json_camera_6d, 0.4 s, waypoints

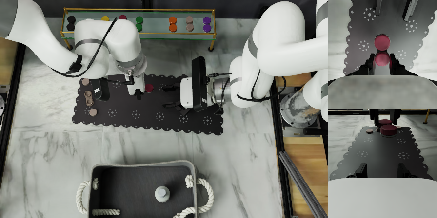R 7 -41 1015, -94 10 33, 2 -94 34, 51. L -83 -67 960, 0 34 94, 16 93 -34, 27. Camera 978, -1 -34 -94
{"right": {"position": [0.007, -0.041, 1.015], "rotation": [-0.344, -0.324, -0.881, 0.017, -0.941, 0.339], "gripper": 0.051}, "left": {"position": [-0.083, -0.067, 0.960], "rotation": [0.987, -0.155, 0.051, 0.163, 0.928, -0.336], "gripper": 0.027}}

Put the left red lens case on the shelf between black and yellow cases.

{"right": {"position": [0.031, -0.041, 1.011], "rotation": [-0.349, -0.323, -0.880, 0.016, -0.941, 0.339], "gripper": 0.052}, "left": {"position": [-0.142, -0.156, 0.941], "rotation": [0.834, -0.521, 0.183, 0.552, 0.783, -0.287], "gripper": 0.022}}
